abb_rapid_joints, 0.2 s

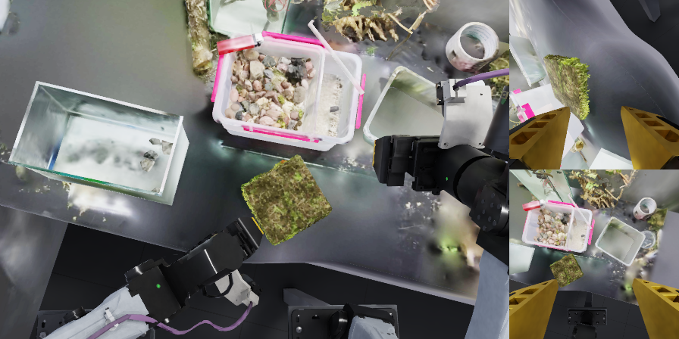R joints -12 76 98 -83 -6 -11, 272 -270 313, 49 1 -87, 2 -100 0, 93. L joints -59 74 26 -2 -3 89, 168 -33 49, 38 -53 -76, -40 65 -65, 63. Camera 134 -9 863, 20 -6 -98, -1 -100 6
T_ROB_R: MoveAbsJ [-11.7,76.3,98.2,-83.4,-6.2,-11.4], vmax, fine, tool0;
T_ROB_R: g_MoveTo 93.0;
T_ROB_L: MoveAbsJ [-59.2,74.2,26.2,-1.6,-3.3,89.0], vmax, fine, tool0;
T_ROB_L: g_MoveTo 63.3;

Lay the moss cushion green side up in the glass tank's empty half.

T_ROB_L: MoveAbsJ [-58.7,73.5,28.0,0.4,-2.1,88.7], vmax, fine, tool0;
T_ROB_L: g_MoveTo 62.6;
